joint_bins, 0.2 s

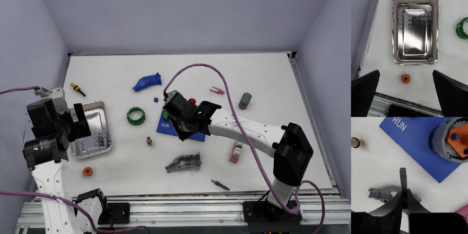R joints 54 102 84 -44 14 21, 261 14 130, 45 24 -86, 50 -87 2, 7. L joints 18 48 62 -56 0 2, 217 378 243, 70 22 -68, 29 -96 -2, 85. Camera -155 47 969, 50 -1 -87, -1 -100 1

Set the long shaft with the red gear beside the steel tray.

138 130 122 151 137 123 0 133 129 129 130 129 127 254
